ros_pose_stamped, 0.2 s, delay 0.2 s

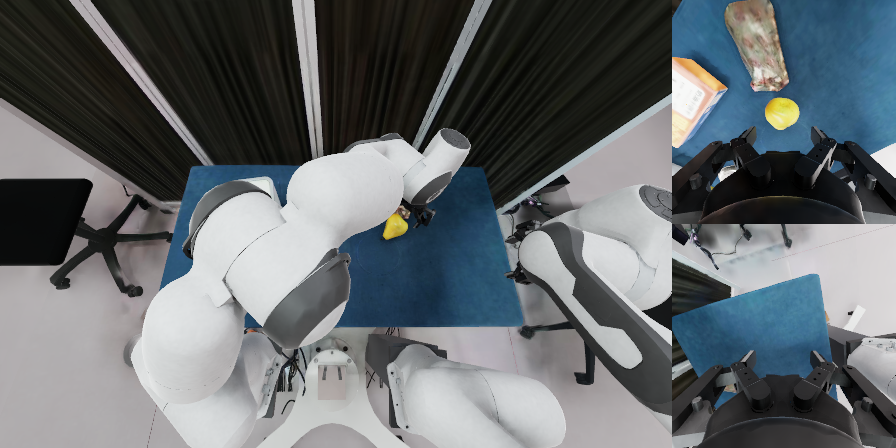R 303 -429 238, 1 1 -100, -98 18 -1, 85. L 450 -189 120, -14 8 -99, -58 -82 1, 85. Camera 118 15 875, 36 1 -93, 7 -100 1
right_pose: {position: {x: 0.3033, y: -0.4287, z: 0.2383}, orientation: {x: -0.639, y: 0.769, z: 0.001, w: 0.005}}
right_gripper: {position: 0.0848}
left_pose: {position: {x: 0.4500, y: -0.1893, z: 0.1203}, orientation: {x: -0.949, y: 0.303, z: 0.080, w: 0.018}}
left_gripper: {position: 0.0848}

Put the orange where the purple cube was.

right_pose: {position: {x: 0.3037, y: -0.4290, z: 0.2384}, orientation: {x: -0.640, y: 0.768, z: 0.001, w: 0.005}}
right_gripper: {position: 0.0849}
left_pose: {position: {x: 0.4494, y: -0.1925, z: 0.1045}, orientation: {x: -0.952, y: 0.293, z: 0.091, w: 0.026}}
left_gripper: {position: 0.0849}
